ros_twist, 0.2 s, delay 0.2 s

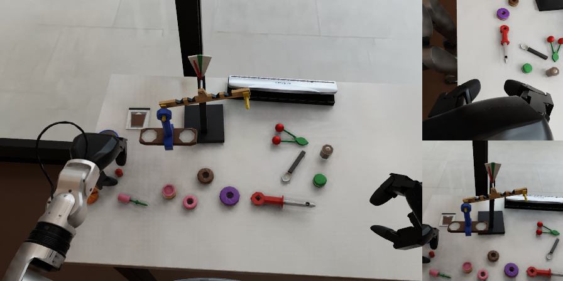R 199 -272 125, 15 56 -82, 99 -15 9, 34, tips -14 58 126, -15 100 124, -48 37 56. L 332 203 15, -7 -25 -97, 96 -27 0, 31, tips 23 66 122, 26 104 127, 51 42 48. Camera 0 -6 709, 50 1 -86, 1 -100 -1

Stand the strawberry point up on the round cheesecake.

right_twist: {linear: {x: 0.000, y: 0.000, z: 0.000}, angular: {x: 0.00, y: 0.00, z: 0.00}}
right_gripper: {position: 0.030}
right_thumb: {thumb_x: 0.000, thumb_y: 0.000, thumb_z: 0.000}
right_index: {index_x: 0.000, index_y: 0.000, index_z: 0.000}
right_middle: {middle_x: 0.000, middle_y: 0.000, middle_z: 0.000}
left_twist: {linear: {x: 0.000, y: 0.000, z: 0.000}, angular: {x: 0.00, y: 0.00, z: 0.00}}
left_gripper: {position: 0.000}
left_thumb: {thumb_x: -0.014, thumb_y: 0.044, thumb_z: -0.010}
left_index: {index_x: -0.012, index_y: -0.041, index_z: -0.012}
left_middle: {middle_x: 0.000, middle_y: 0.000, middle_z: 0.000}
